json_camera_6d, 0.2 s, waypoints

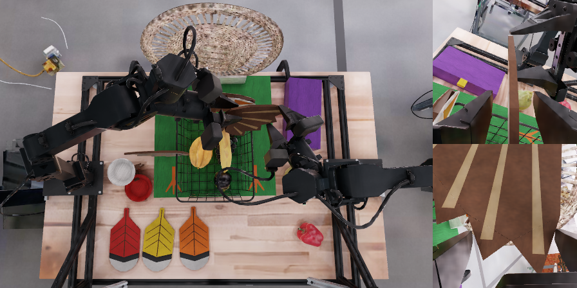R 144 -61 593, -40 -82 40, 20 -51 -84, 66. L 41 -70 557, 88 8 48, 18 87 -46, 31. Camera 920, 1 -13 -99
{"right": {"position": [0.144, -0.061, 0.593], "rotation": [-0.893, 0.259, -0.368, 0.200, -0.506, -0.839], "gripper": 0.066}, "left": {"position": [0.041, -0.070, 0.557], "rotation": [0.449, -0.488, -0.748, 0.177, 0.869, -0.462], "gripper": 0.031}}

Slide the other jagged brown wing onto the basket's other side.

{"right": {"position": [0.144, -0.061, 0.593], "rotation": [-0.892, 0.258, -0.370, 0.201, -0.509, -0.837], "gripper": 0.025}, "left": {"position": [0.042, -0.072, 0.558], "rotation": [0.446, -0.495, -0.746, 0.177, 0.865, -0.469], "gripper": 0.000}}
